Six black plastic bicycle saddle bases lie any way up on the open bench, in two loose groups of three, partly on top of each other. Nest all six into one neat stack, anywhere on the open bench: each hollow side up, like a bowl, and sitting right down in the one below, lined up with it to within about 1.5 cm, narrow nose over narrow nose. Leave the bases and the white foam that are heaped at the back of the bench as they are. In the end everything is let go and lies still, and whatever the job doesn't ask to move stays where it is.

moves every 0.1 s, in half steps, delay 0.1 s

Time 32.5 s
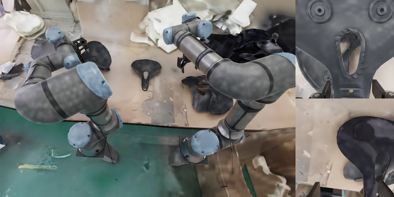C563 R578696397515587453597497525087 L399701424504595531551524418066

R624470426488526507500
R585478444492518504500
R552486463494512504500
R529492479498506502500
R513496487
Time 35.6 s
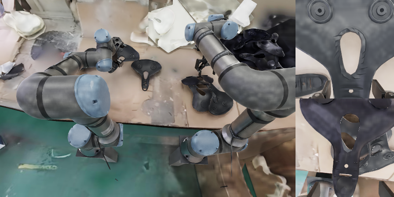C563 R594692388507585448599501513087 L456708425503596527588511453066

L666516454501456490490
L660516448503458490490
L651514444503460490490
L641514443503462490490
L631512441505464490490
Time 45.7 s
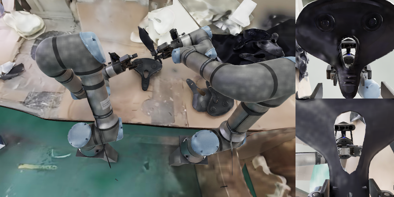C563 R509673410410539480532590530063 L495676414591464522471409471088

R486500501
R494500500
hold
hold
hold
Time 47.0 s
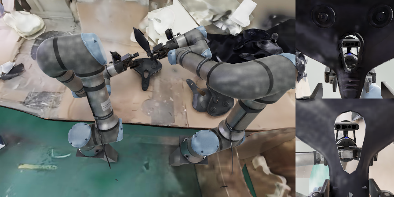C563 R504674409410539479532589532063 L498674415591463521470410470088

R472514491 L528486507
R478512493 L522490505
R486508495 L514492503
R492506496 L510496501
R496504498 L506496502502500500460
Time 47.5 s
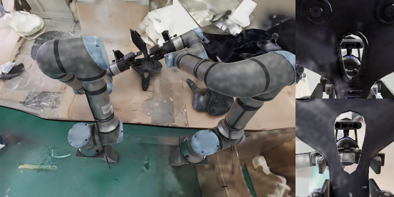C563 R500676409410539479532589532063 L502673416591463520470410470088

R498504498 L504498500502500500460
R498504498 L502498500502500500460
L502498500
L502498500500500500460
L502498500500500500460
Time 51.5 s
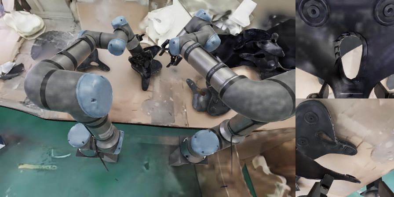C563 R527680406449584484541508409087 L503695410539591487592461505072

R510498497483532477500 L496510500506508540490
R510498499485534477500 L496510500508508540490
R510496499485534477500 L496510500510508542490
R510496499485534477500 L496510500510508542490
R510496497487534477500 L496510500510508538490
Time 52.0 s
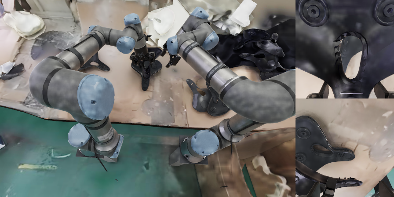C563 R528680405456589485525496403087 L502696410518598489598481499072

R510498497489532479500 L496510500510506534490
R510498497489530479500 L498510500512506531490
R510498497491526482500 L498510500509504526490
R510498497493522486500 L498510500509504522490
R510496497495518488500 L498510500507502516490
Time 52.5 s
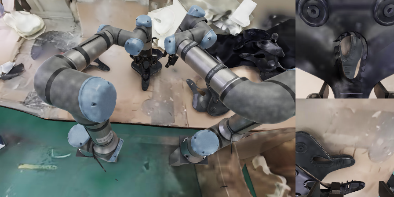C563 R529681405464592486508488401087 L502697409502600494600498496072

R508496500498512492500 L498508500505502512490
R506496500498508496500 L500508500502502508490
R504496500 L500506502
R502496500 L500504502
R502496500 L500504502
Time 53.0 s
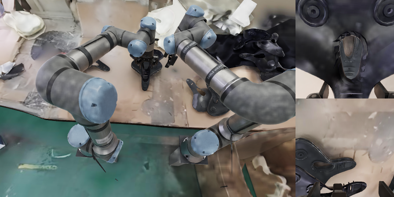C563 R530681405466593486503486401087 L502698409497600496600502494072

R502496500
R502496500
hold
hold
hold
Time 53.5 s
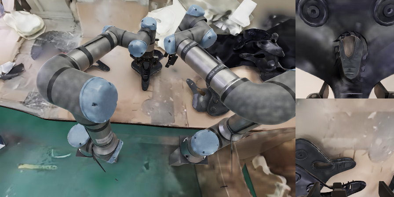C563 R530680405466593486502486401087 L502699409497600496600503494072

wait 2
R520508503500506496500
R577528512495524490500
R659556516491552482500
R751586509485582473500
R723576505487572477500
R777592480483592473500
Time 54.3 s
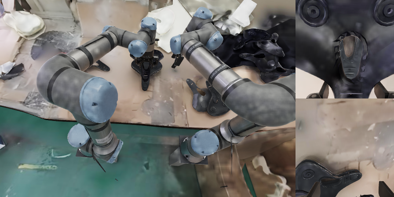C563 R550687407470595490479483404087 L502699409497600496600503494072

R709570477487570479500
R758586447483586475500
R696566452487566481500
R734578422483582477500
R747582395481590475500
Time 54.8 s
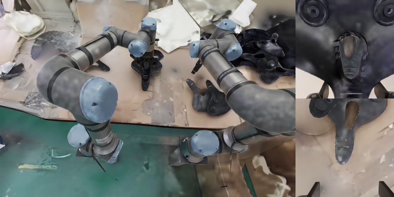C563 R585698402478597493442481421087 L502699409497600496600503494072

R698566410485574481500
R687564398485572481500
R642550413487556485500
R599536435491540488500
R562524457494524494500
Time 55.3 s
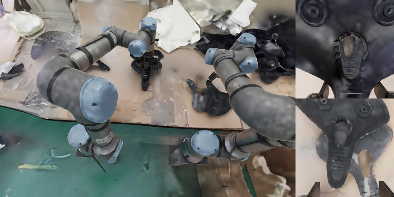C563 R613708388485599492416483449087 L502699409497600496600503494072

R533514476496514496500
R515508487498506498500
R508504494
R504504496
hold
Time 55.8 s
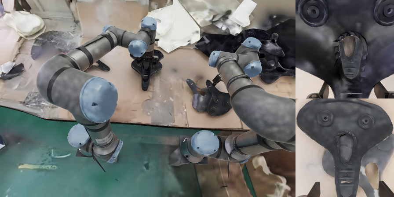C563 R617709385486599491413484454087 L502699409497600496600503494072

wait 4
R496508500502502496500 L500510498
R496514498504504492500 L500520498502500500490
R494522496505504488500 L502530496
R494524494507506486500 L502536496504500500490
R494528494507506486500 L504540496
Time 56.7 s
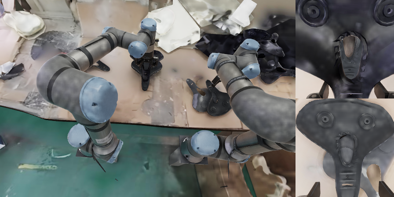C563 R617711385490599492411488455087 L502701409497600497600503494072

R494528494507506486500 L504544496
R494530494505504488500 L504544496504500500490
R496530494505504490500 L502546498
R496530496504502494500 L502546500
R498532498 L500546502
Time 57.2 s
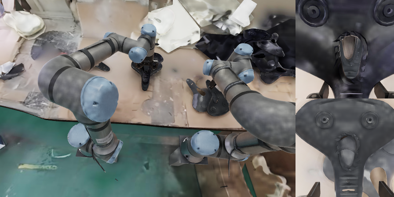C563 R616716384496600496410495457087 L502707409497600498600503494072

R498532498 L500544502
R498532498 L500544504
R498532498 L500544504
R498532498 L500544504
R498534500 L500542504
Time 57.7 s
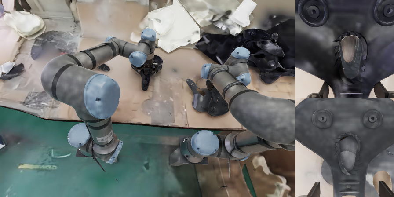C563 R616721383497600496410496458087 L502713409497600499600503494072

R498534500 L500540504
R498528500 L500532504
R498522500 L500526504
R500514500 L500518502
R500508500 L498512502
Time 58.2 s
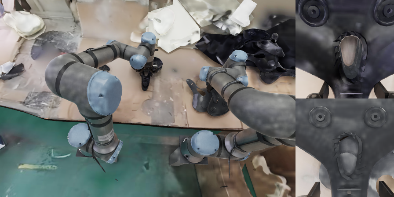C563 R616725383497600496410496458087 L502718409497600499600503494072

R500504500500500500460 L498508500500500502517
R500502500500500500460 L500506500500500502517
R500502500500500500460 L500504500500500502517
L500504500500500500517
R500494500500500500460 L502496500500500500515
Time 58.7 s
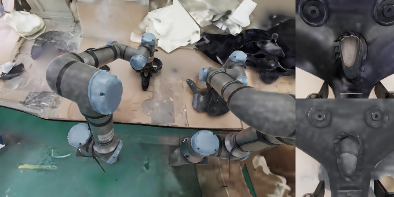C563 R616726383497600496410496458066 L502719409496600499600504494088

R500488500500500500460 L502490502
R500476500500500500460 L502478500
R500464500500500500460 L502466500
R500456502 L502456502
R500450502 L502450502
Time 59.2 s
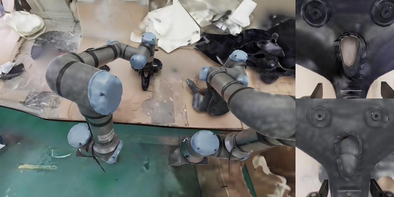C563 R616723383497600496410495458066 L502717409496600499600504494088

R500448502 L498448504508486498500
R500448502 L494448504516472495500
R500446502 L486450507524458493500
R500446502 L478454509528448493500
R494448502502482500490 L471460512530442490500
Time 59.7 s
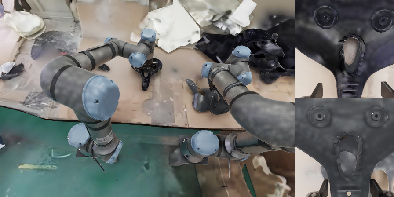C563 R616716383497600496410495458066 L501710410498600505600502507088

R490448503502466502490 L465464512531440488500
R484454505502454502490 L467468512529442488500
R480460505502448502490 L467472512527446487500
R482470505502456502490 L476478509521458489500
R484478505502464502490 L484484507518468491500
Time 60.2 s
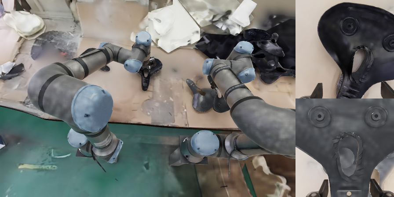C563 R614710383497600496419495441066 L497705412500598520593493535088

R488484503500474500490 L490490503512478493500
R492488502500482500490 L494494502510484495500
R494492502500488500490 L496496500506490496500
R496494502500492500490 L498496500504494498500
R498496502
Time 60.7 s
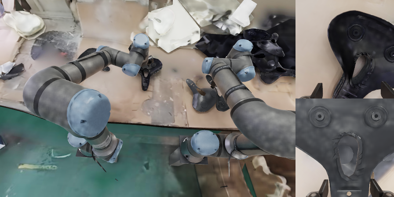C563 R612708384497600496426495433066 L495704412500597525589489543088

R498496502
R500496502
hold
hold
hold
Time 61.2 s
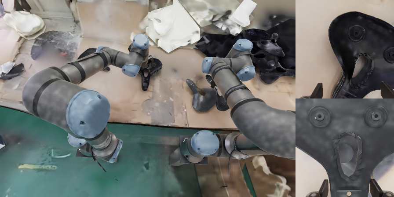C563 R612708384497600496427495432066 L495704412501597525589488544088

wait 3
L481504513500496500500
L430510544500482500500
L354518584502462498500
L268528616502440498500
L295526599502446498500
L239530601504434498500
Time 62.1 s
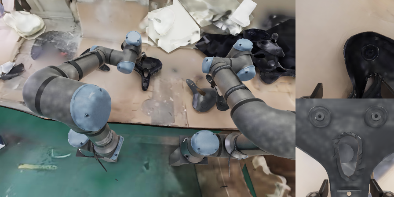C563 R612708384497600496427495432066 L477705423497597526581487558088

L301522570502450500500
L253526567504440500500
L224528552504434500500
L272524538504446500500
L273524524504446500500
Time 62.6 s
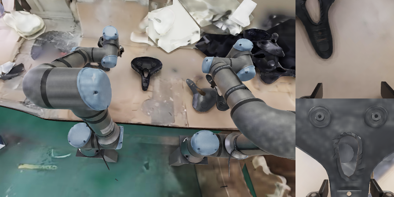C563 R612708384497600496427495432066 L441709433489596526559486579088

L320520511502458500500
L372514505502470500500
L418510502500480500500
L456506500500488500500
L478504499
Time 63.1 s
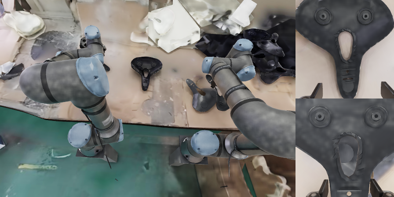C563 R612708384497600496427495432066 L420711435485596524545485588088

L488504501
L494502500
L496502500
hold
hold
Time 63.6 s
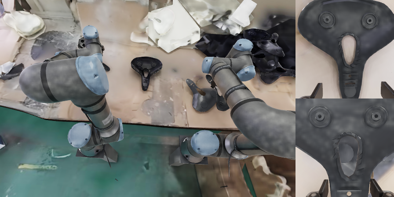C563 R612708384497600496427495432066 L418711435484596524543485589088

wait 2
R494500504502496500490
R481500517502484498490
R460498534506464494490
R431498556507440490490
R400496577511416485490
R367496595513392481490
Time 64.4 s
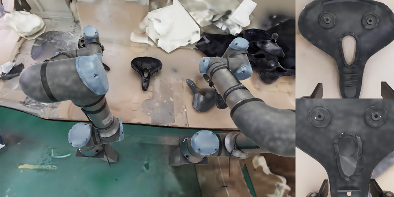C563 R607707389500600498440499420066 L418712435484596524543485589088

R331492605515372477490
R297490608517356475490
R265484606519344471490
R312486580515378477490
R291482569515372475490
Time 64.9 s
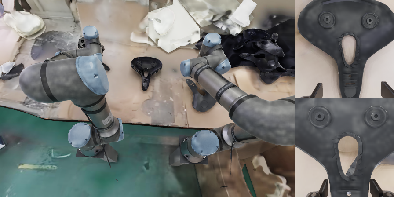C563 R579706404510599510506509401066 L418712435484596524543485589088

R273480556517368473490
R240474543519356471490
R289478531517386477490
R276476515519384475490
R272474500519384475490
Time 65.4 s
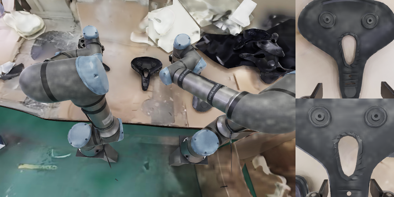C563 R547704411511596525566512426066 L418712435484596524543485589088

R261472484521382473490
R262472472521384473490
R282472463521394475490
R318476461519412479490
R364480467515436483490
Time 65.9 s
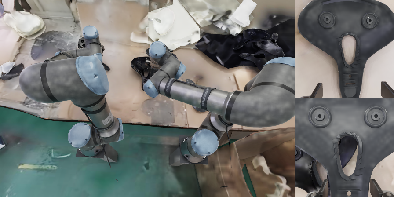C563 R513700408505592540597505476066 L418711435484596524543485589088

R413486476509458490490
R449492487506476494490
R474494493504488498490
R486496497502494500490
R492496500
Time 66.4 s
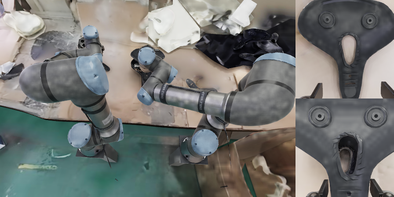C563 R503699405501590544600502494066 L418711435484596524543485589088

R496498500
hold
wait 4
R502510500 L502510504496500502500
R502520502 L502520508492500502500
R502528502 L503528512488500505500
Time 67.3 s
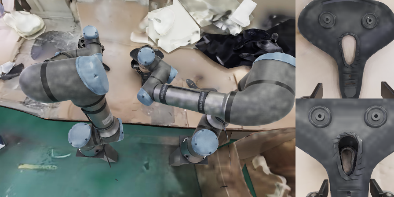C563 R502699405501590544600502494066 L419712435484596523543485589088

R500536504 L501534514484498507500
R500540504 L501538514486498507500
R500542504 L499540514486498507500
R500542504 L499540512490498505500
R500542504 L497542512492500504500
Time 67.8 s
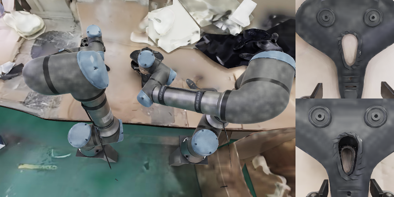C563 R502704406501590544600502494066 L419717437481597517543493590088

R500542504 L495542510
R500542504 L493542510
R500542504 L492542508
R500542504 L492542508
R500540504 L492542506
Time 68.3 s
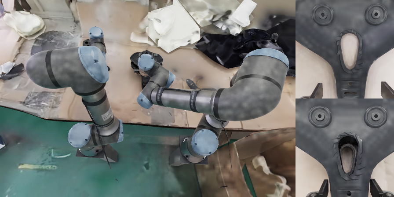C563 R502710406501590544600502494066 L418723439480597515543495590088

R500540504 L492540504
R500532502 L492532502
R502524502 L494524502
R502516502 L496516500
R502510500 L498512500
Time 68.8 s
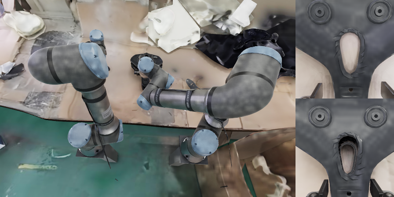C563 R502715407501590544600502494066 L417728439480597515543495590088

R502508500500500500522 L498508500498500500460
R500506500500500500522 L498506500498500500460
R500504500500500500522 L498506500500500500460
R500504500500500500522 L498504500
R500496498500500500521 L498496500500500500460
